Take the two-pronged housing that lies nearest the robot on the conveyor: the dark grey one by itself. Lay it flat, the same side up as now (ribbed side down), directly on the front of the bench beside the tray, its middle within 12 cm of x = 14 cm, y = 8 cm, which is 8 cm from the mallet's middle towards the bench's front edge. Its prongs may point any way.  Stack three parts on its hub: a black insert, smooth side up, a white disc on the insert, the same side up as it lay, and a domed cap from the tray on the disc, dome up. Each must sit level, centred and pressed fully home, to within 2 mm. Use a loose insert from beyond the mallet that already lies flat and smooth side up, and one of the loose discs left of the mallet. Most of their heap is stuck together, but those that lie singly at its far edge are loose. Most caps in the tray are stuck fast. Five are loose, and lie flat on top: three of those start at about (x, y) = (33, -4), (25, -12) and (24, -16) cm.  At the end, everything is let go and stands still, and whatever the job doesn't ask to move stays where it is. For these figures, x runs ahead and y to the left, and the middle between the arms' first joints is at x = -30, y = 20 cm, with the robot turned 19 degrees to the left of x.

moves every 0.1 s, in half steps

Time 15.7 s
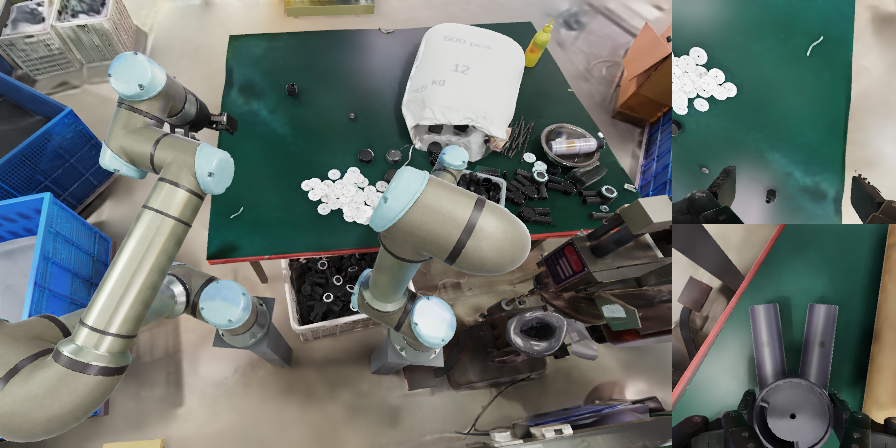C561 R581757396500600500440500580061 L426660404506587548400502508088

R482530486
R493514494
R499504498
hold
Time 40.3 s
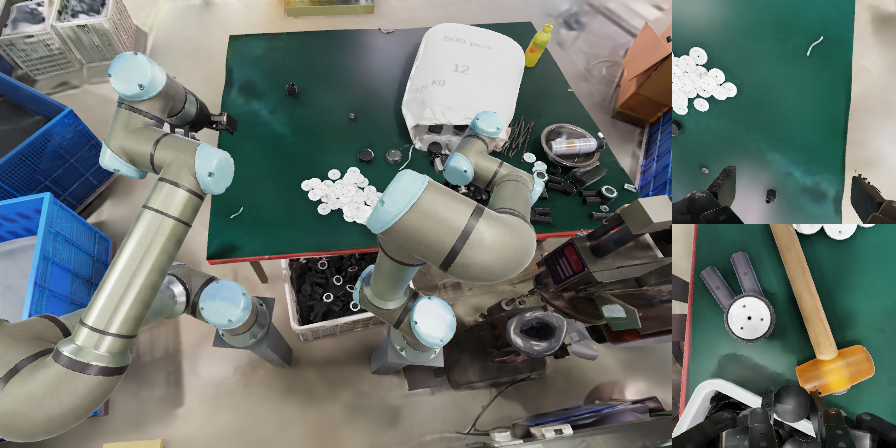C561 R593736407499600505478495597032 L426660404506587548400502508088

R414542430492432495490
R422538433492436496490
R439530446493450498490
R461520465496466500490
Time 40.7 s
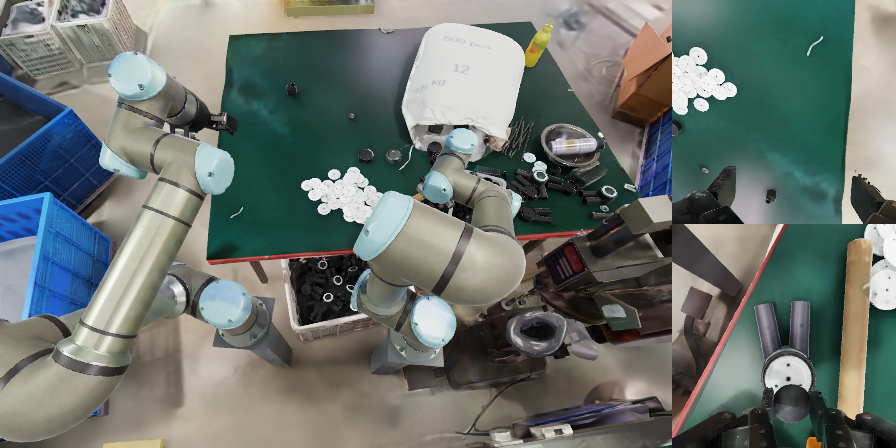C561 R580742396500600500444500583032 L426660404506587548400502508088

R483510483497486499490
R496502495
hold
hold
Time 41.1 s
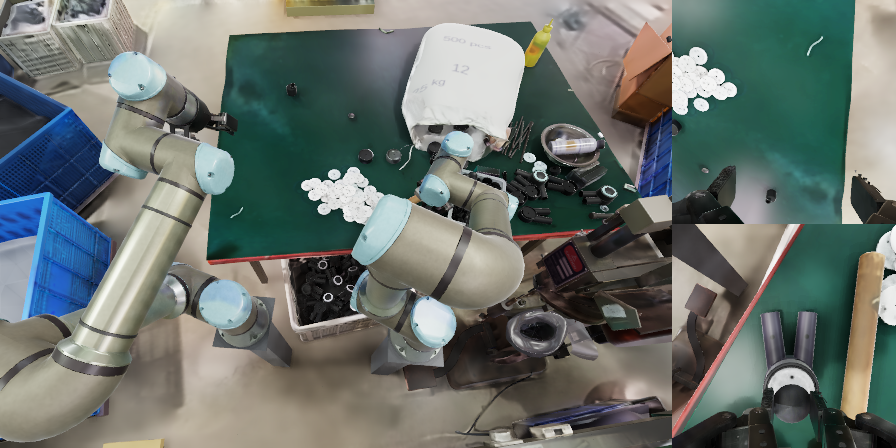C561 R579743395500600500441500581032 L426660404506587548400502508088

hold
R501516502
R501548502
R501562502
R500542500
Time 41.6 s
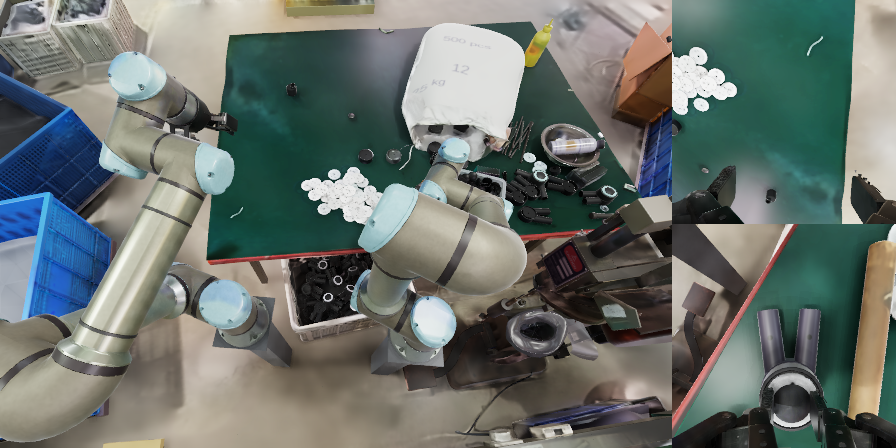C561 R579750395500600500441500581032 L426660404506587548400502508088

R500512500
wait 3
R499502498
R499504498
R497506499
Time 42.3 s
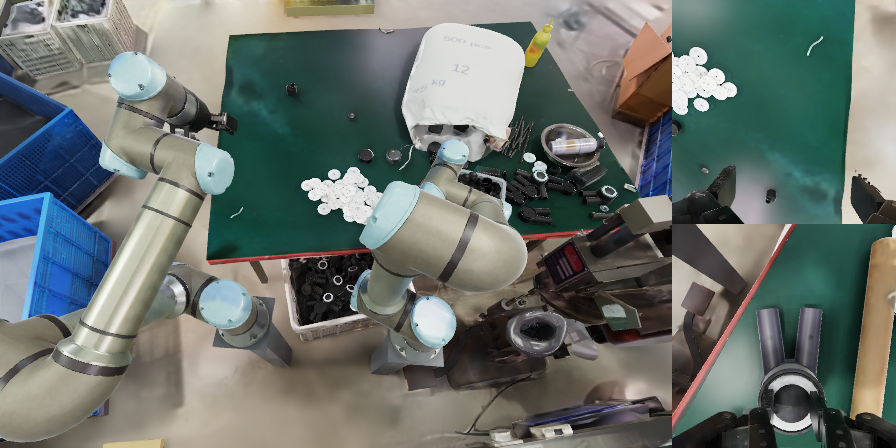C561 R579751395500600500441500581032 L426660404506587548400502508088

R497504499
R497504499
R497504497
R499504496
R499504496
R499502496
R497502497
R497502497
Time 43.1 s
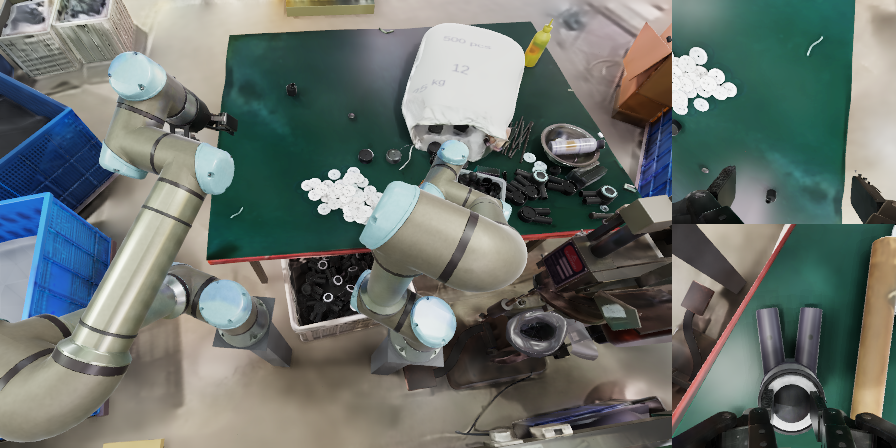C561 R579751395501600500441500581032 L426660404506587548400502508088

R499502498501500502540
R500500500501500502540
R503454501501500502540
R507406506500500500540
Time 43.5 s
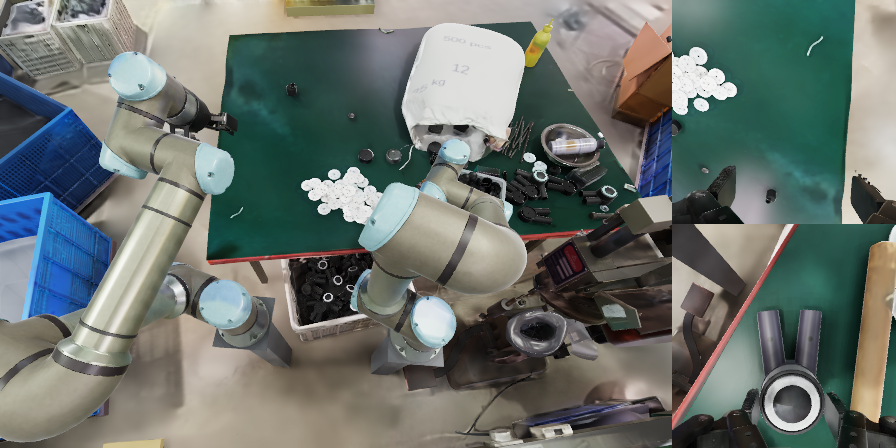C561 R579747395500600500441500581062 L426660404506587548400502508088

R533378524500500500531
R553390540500500500519
R547434534500500500506
R520472514
